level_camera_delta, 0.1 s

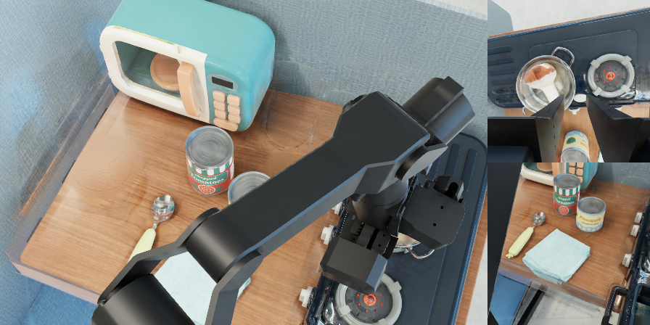R 161 724 307, 20 98 4, -46 13 -88, 26. Camera 850, 0 88 48, 100 0 0

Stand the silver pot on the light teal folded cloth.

R504517501500500500499
